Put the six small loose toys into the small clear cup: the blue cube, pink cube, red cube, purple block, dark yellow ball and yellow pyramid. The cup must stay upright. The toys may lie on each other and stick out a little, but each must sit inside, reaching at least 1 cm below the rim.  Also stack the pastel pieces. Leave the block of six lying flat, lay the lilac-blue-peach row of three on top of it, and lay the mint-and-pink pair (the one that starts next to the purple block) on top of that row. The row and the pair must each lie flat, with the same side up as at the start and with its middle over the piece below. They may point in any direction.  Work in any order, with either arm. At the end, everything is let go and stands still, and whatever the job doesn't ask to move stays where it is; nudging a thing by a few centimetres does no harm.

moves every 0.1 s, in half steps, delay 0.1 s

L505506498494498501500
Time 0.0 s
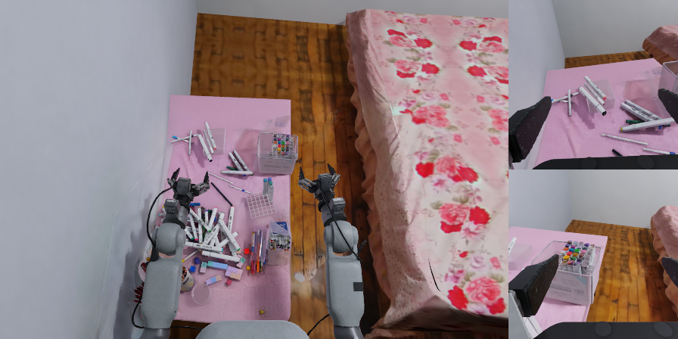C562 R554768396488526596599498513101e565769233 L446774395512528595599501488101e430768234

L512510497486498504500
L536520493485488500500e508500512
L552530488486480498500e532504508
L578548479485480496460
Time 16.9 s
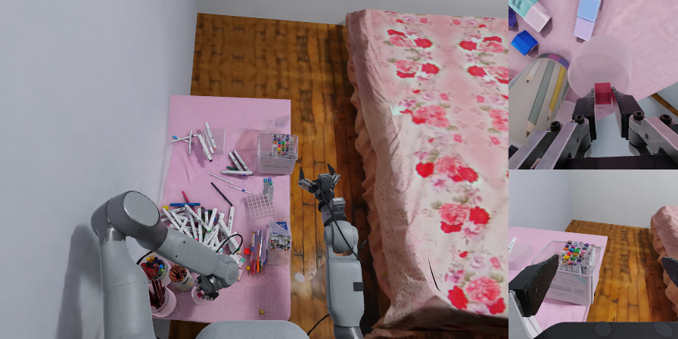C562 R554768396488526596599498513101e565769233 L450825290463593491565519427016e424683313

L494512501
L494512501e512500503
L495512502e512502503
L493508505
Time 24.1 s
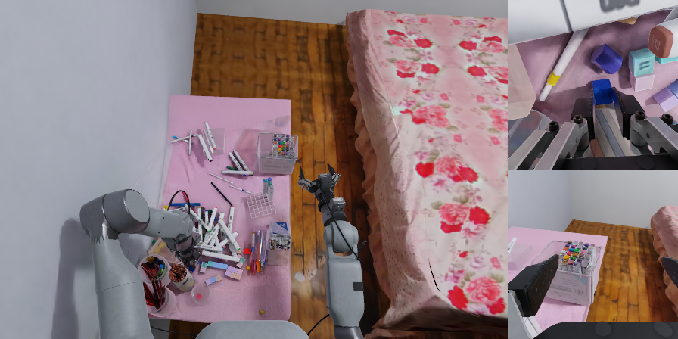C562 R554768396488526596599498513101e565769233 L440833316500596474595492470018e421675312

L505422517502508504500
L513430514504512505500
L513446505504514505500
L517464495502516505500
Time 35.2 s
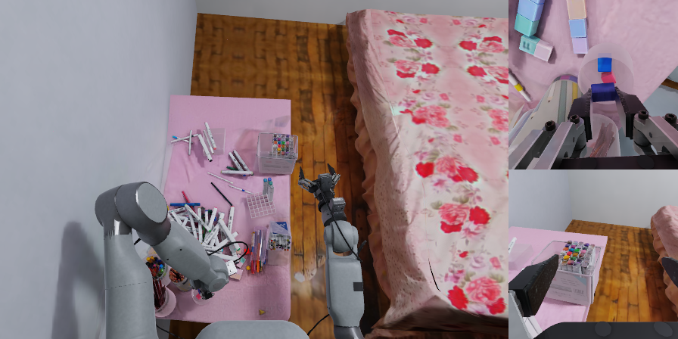C562 R554768396488526596599498513101e565769233 L451822293473596500537510408022e432668314

hold
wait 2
L500506500
L498512501
L498510501
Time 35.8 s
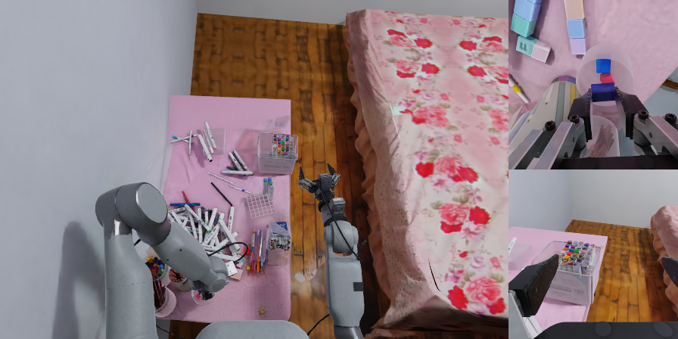C562 R554768396488526596599498513101e565769233 L451823293474596500537510408022e432670314

L496510500
L497512499
L497510497
L496512500e491516500
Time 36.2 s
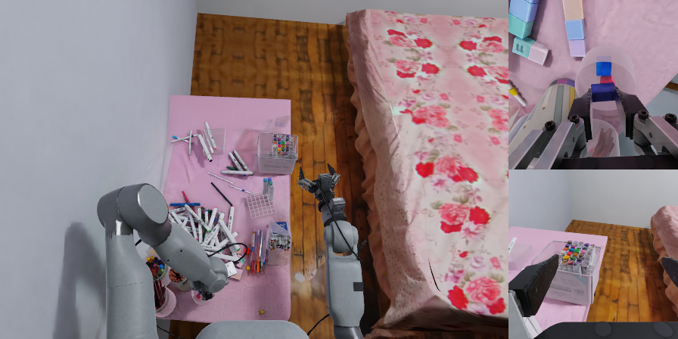C562 R554768396488526596599498513101e565769233 L451825293474596500538510408022e432672314

L496514500e489518500
L497510499
L499510498
L498512501
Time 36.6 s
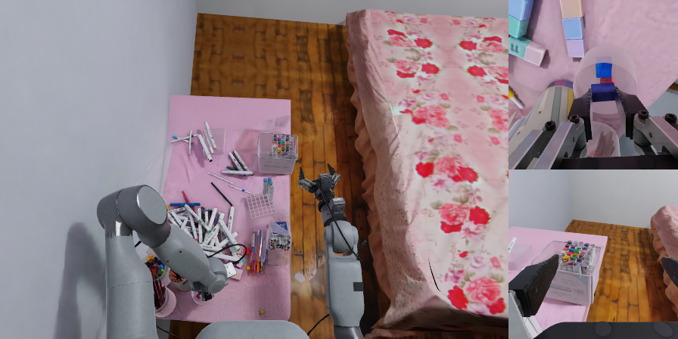C562 R554768396488526596599498513101e565769233 L450827293474596500537510408022e431674314

L497510499
L496510500
L493512499
L496510500
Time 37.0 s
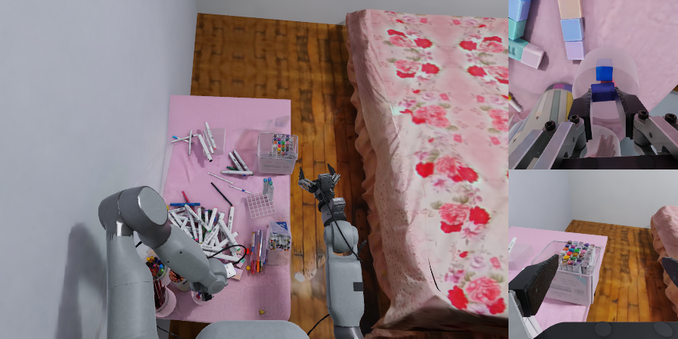C562 R554768396488526596599498513101e565769233 L450829293474596500537510408022e431676314

L497504499498498501514
L499502498500500500508
L499500498500500500505
hold
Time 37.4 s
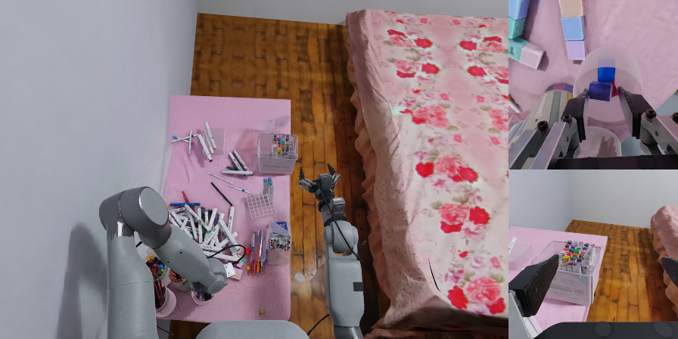C562 R554768396488526596599498513101e565769233 L449830293474596500538510408030e431677315

hold
hold
hold
hold
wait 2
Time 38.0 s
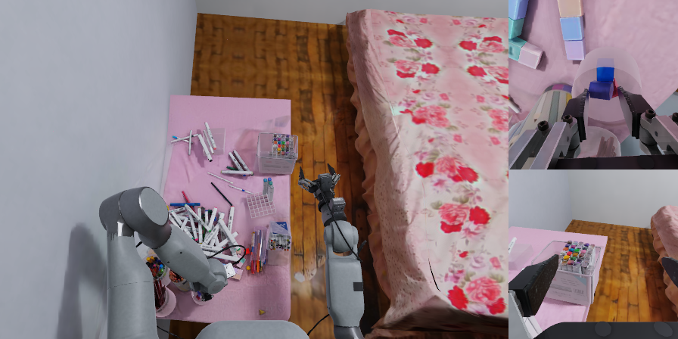C562 R554768396488526596599498513101e565769233 L449830293474596500538510408030e431677315

hold
hold
hold
hold
hold
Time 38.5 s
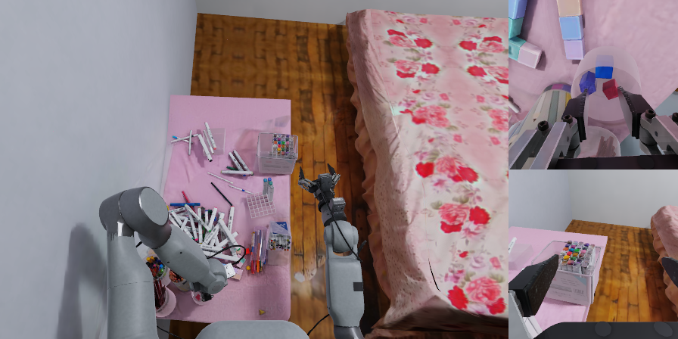C562 R554768396488526596599498513101e565769233 L449830293474596499538510408030e431677315

hold
L506480504
L514460507
L533450525501504493505
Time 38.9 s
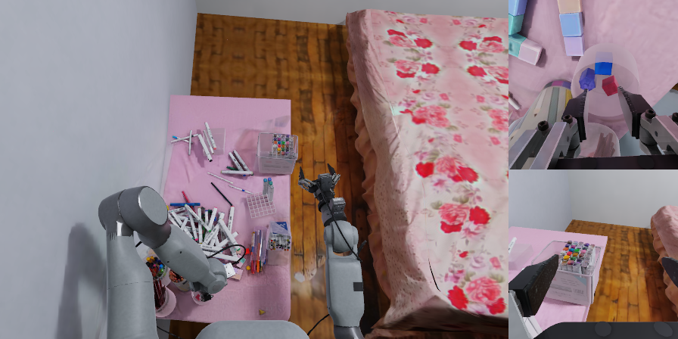C562 R554768396488526596599498513101e565769233 L449828293473596499538510408030e430675314

L544450535501506487505
L559460559500508480500
L572472578500510476500
L582480597503512477500
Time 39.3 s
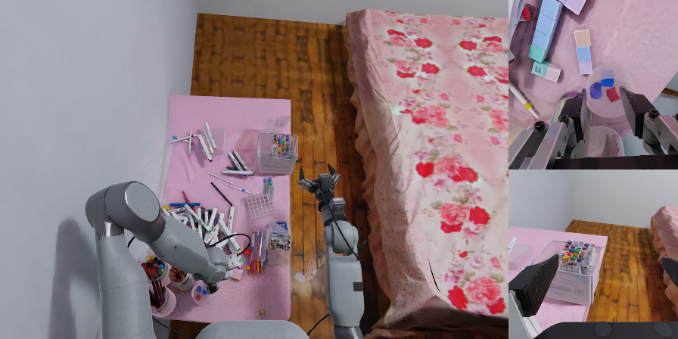C562 R554768396488526596599498513101e565769233 L459819300483599498534504406034e428666313

L587484602503514477500
L594486603503514477500
L592486604502512479500
L590492594503512481500
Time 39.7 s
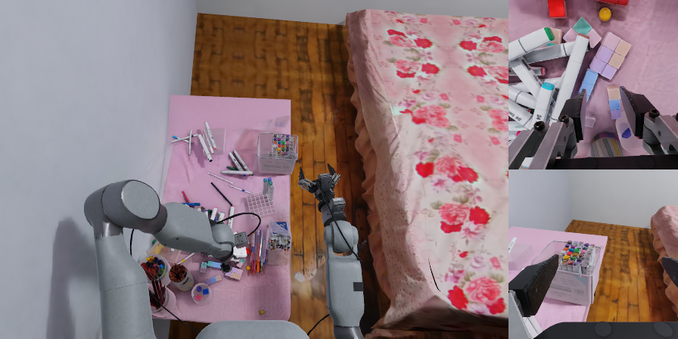C562 R554768396488526596599498513101e565769233 L475816317499600498524498403034e430664312

L582500586501510482500
L561516563499506483500
L543526553499504483500e490550507
L522546525496500486500e474566505
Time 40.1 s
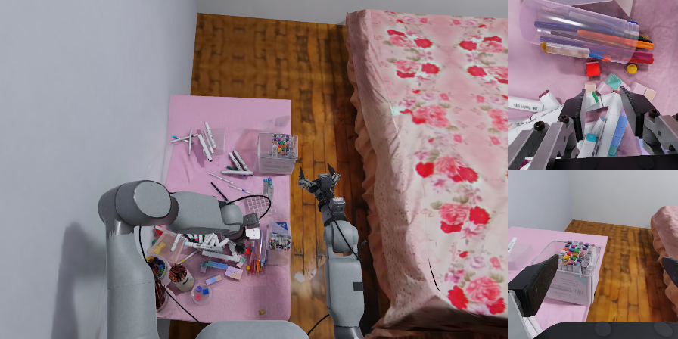C562 R554768396488526596599498513101e565769233 L489817331511599497517495402034e434668314

L513558514495496485500
L507554501495496489500
L500544500
L502524499e488532499
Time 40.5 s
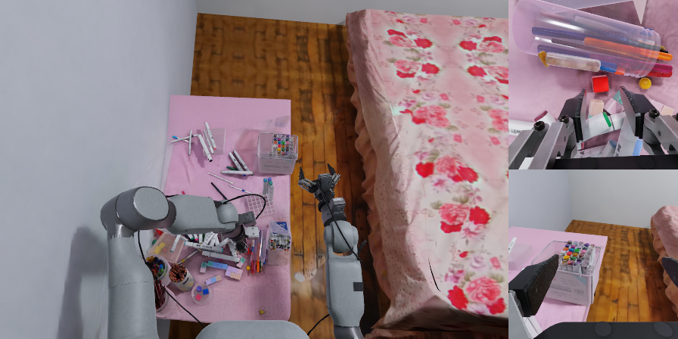C562 R554768396488526596599498513101e565769233 L491827333519598494518491402034e430679315

L503510501e488520497
L506502504
L504500505
hold
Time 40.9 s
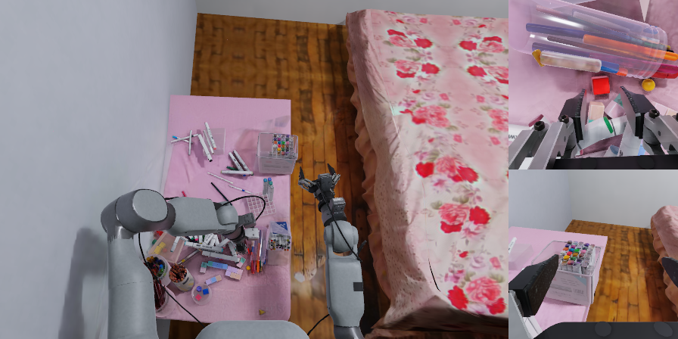C562 R554768396488526596599498513101e565769233 L491829333519598494518491402034e429682314

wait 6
L500506500
L500512500
L501514497
L501514497
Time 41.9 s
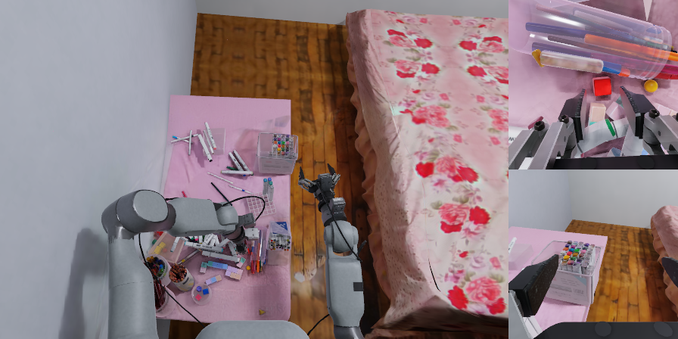C562 R554768396488526596599498513101e565769233 L492830333520598494518491402034e429684314

L500516496e490522498
L499514498e488522497
L503514497
L504514498500502500500
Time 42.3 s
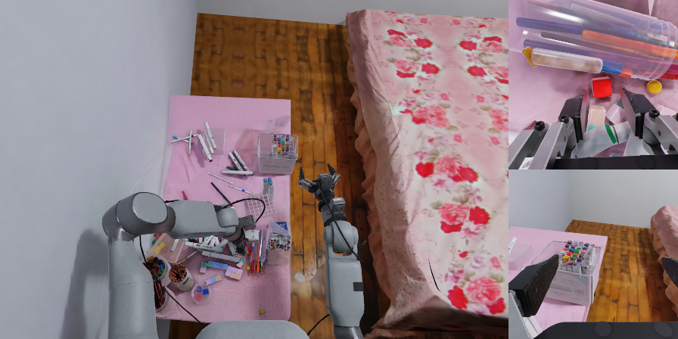C562 R554768396488526596599498513101e565769233 L492833333519598494518491402034e428687314

L502512499
L501512497
L501512497
L500510496500500500466e492514497
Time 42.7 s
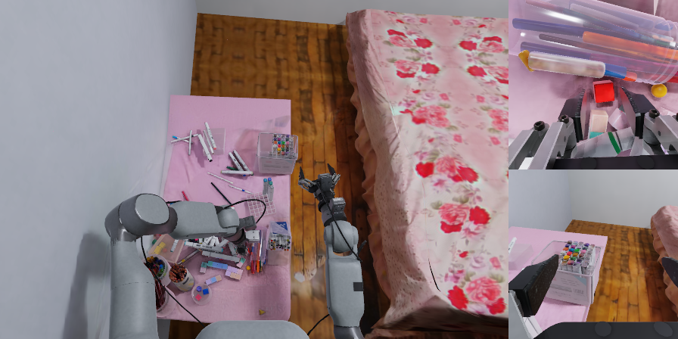C562 R554768396488526596599498513101e565769233 L492835333519598495517491402034e429689314

L499504498500500500466e492510497
L501500497500500500476
L501500497500500500481
L501500497500500500481
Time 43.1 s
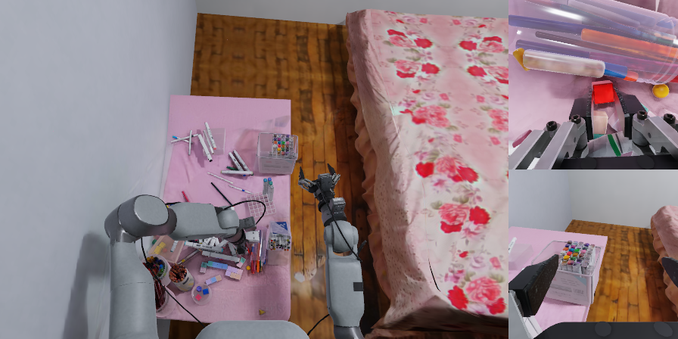C562 R554768396488526596599498513101e565769233 L492836333519598495517491402021e428690314

L501500497500500500481
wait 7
L496478502498500501504
L493456503
L497428512
L501416513503502501500
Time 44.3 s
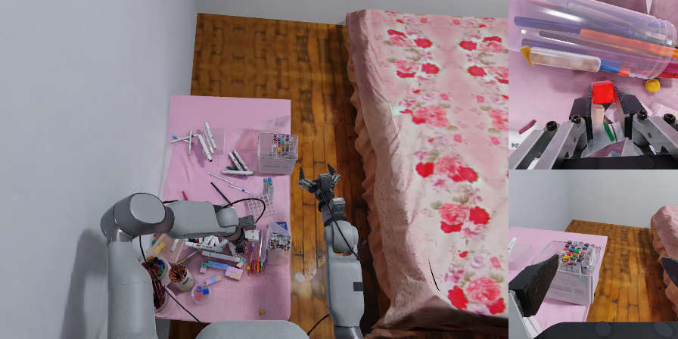C562 R554768396488526596599498513101e565769233 L491831332519598494518490402021e426686314

L511420510502504505500
L518430507503504507500
L527446501503506507500
L526458499504506509500
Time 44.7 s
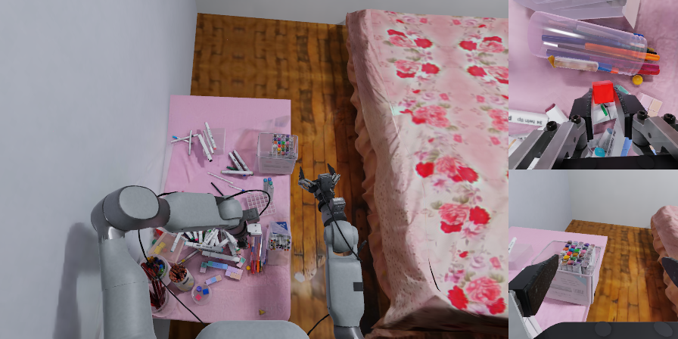C562 R554768396488526596599498513101e565769233 L493817334514599495516492402021e427676314

L522472490504506509500
L517482484504508509500e547464503
L502492471501510508500e542466501
L487498466502512510500
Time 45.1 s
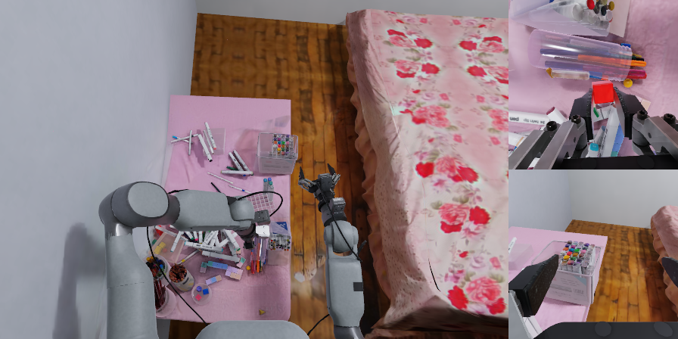C562 R554768396488526596599498513101e565769233 L497812331508600496513495401021e432670314

L462506449501510508500
L450508432501512506500
L425512420500514504500
L415514411500516504500e469476490
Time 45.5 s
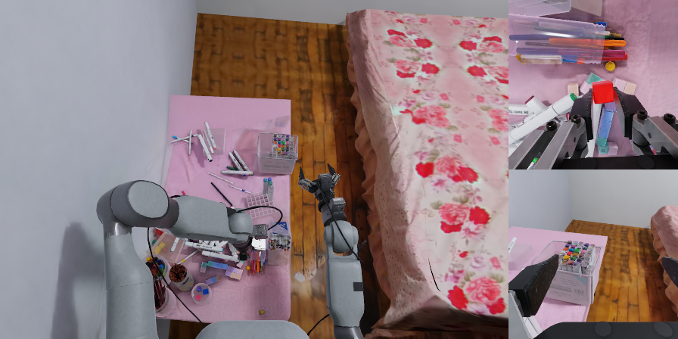C562 R554768396488526596599498513101e565769233 L489813321503600498505497400021e432666313

L402516408500516504500e468476488
L401514410500516504500
L396510419501512506500
L398506427501510508500
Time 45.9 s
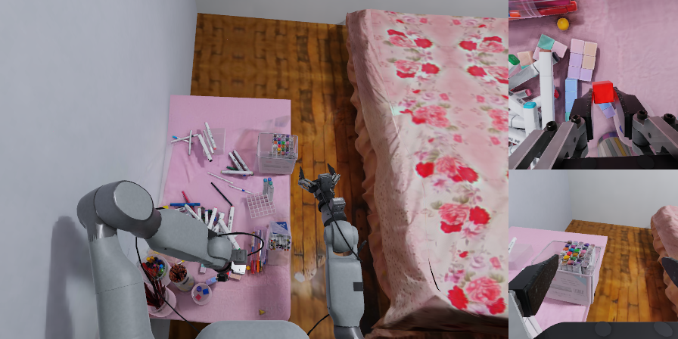C562 R554768396488526596599498513101e565769233 L471816304500600499494499400021e425663311

L408504445501508508500
L418502458501508508500e495484493
L439506477503506507500e509490500
L455512487503504507500
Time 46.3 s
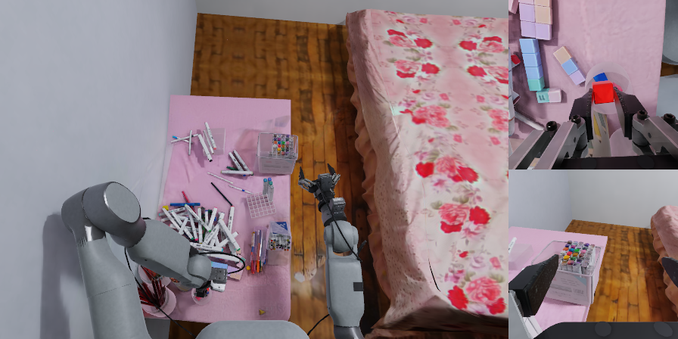C562 R554768396488526596599498513101e565769233 L454818294495600501488500401021e420661309

L473518494
L484524494
L492516501
L495508502e511502504
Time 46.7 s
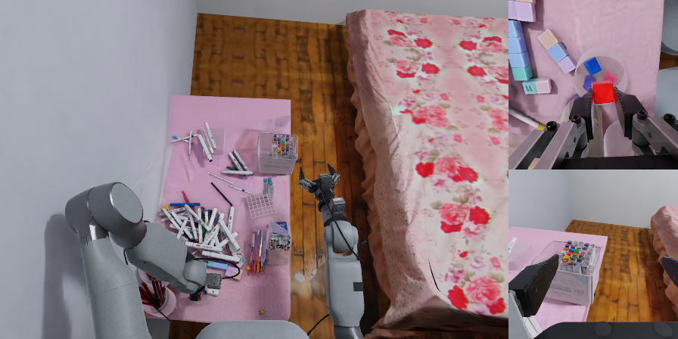C562 R554768396488526596599498513101e565769233 L450821293493600502487501401021e421663310

L497502503e511498504
L497500503
L498500505
L498500505
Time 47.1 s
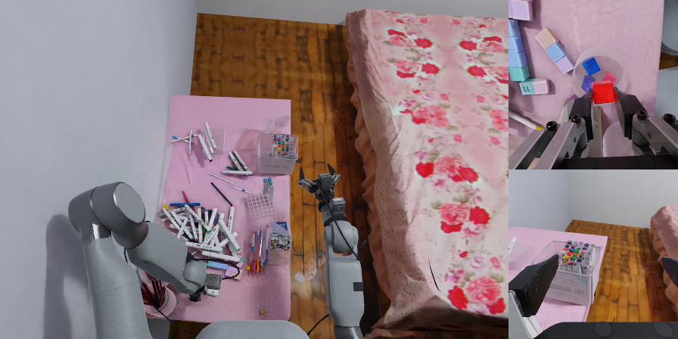C562 R554768396488526596599498513101e565769233 L449821293493600501487501401021e422663310

L498500505
L498500505
L498500505
L498498505
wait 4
L500506500
L502512499
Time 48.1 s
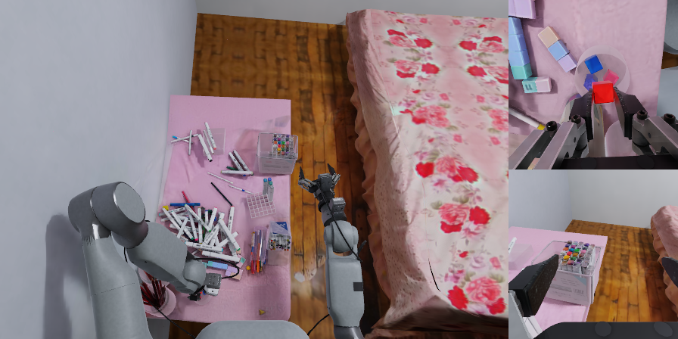C562 R554768396488526596599498513101e565769233 L449821293493600502487501401020e422663310

L501514497
L501516497
L501516497
L501514497
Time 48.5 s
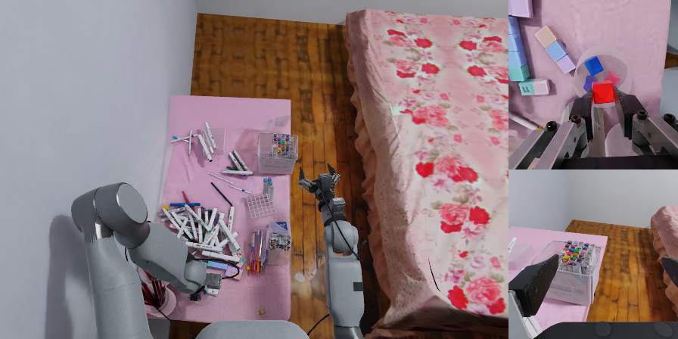C562 R554768396488526596599498513101e565769233 L449824293493600502487501401020e422665311

L501514497
L502516499
L501516497
L502514499
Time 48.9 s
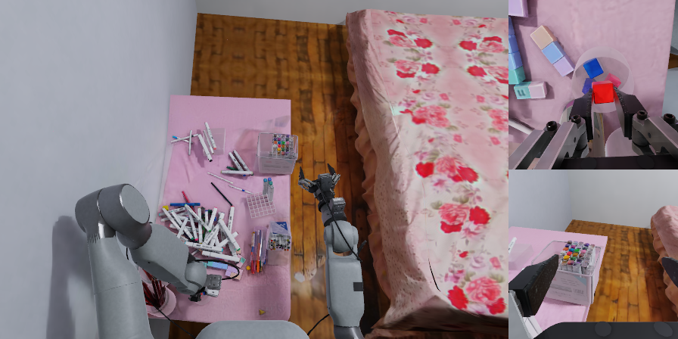C562 R554768396488526596599498513101e565769233 L449826293493600502487501401020e423668312

L502516499
L500514500
L501508497500500500514
L501504497501500502508
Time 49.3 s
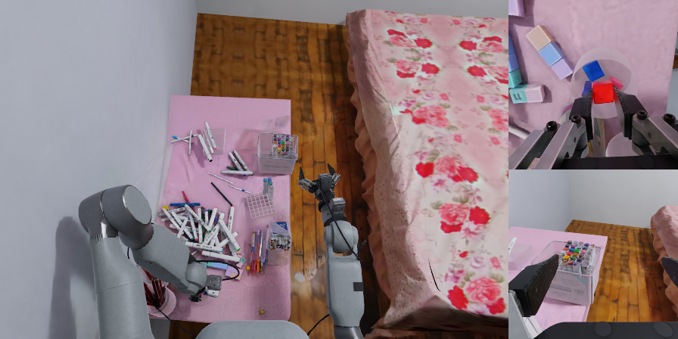C562 R554768396488526596599498513101e565769233 L449829293493600502487501401021e423670312

L501502497500500500505
hold
hold
hold
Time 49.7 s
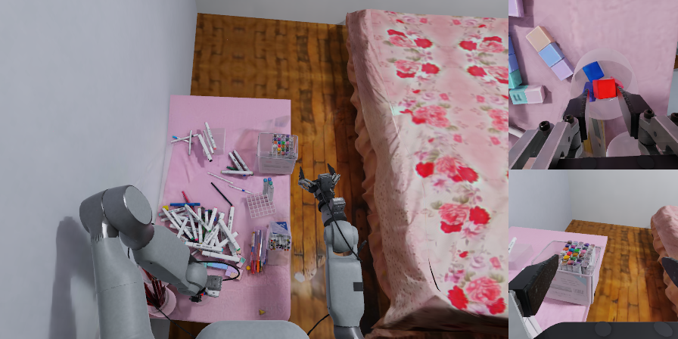C562 R554768396488526596599498513101e565769233 L449829293493600502487501401028e423670312

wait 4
L504480498
L508458499
L521444497501498497500
L534440494
